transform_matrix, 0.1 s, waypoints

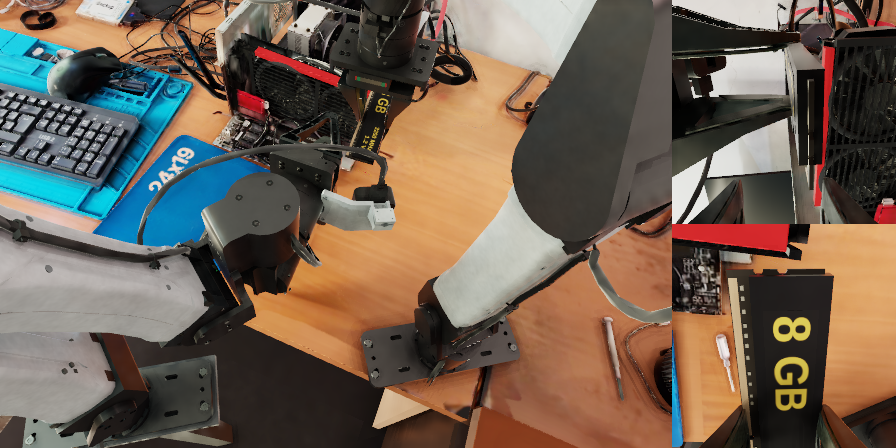R 251 -141 190, -3 -3 -100, -47 -88 4, 33. L 226 -77 189, 87 -50 -2, -1 2 -100, 37. Camera -93 1 564, 47 -15 -87, -19 -98 7
right matrix: 0.881 -0.472 -0.027 0.251 -0.472 -0.881 -0.032 -0.141 -0.008 0.041 -0.999 0.190; gripper: 0.033
left matrix: -0.498 -0.008 0.867 0.226 -0.867 0.020 -0.497 -0.077 -0.013 -1.000 -0.016 0.189; gripper: 0.037

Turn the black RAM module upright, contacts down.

right matrix: 0.865 -0.502 -0.007 0.261 -0.502 -0.865 -0.003 -0.120 -0.005 0.006 -1.000 0.200; gripper: 0.018
left matrix: -0.498 -0.013 0.867 0.226 -0.867 0.017 -0.498 -0.078 -0.009 -1.000 -0.020 0.190; gripper: 0.038
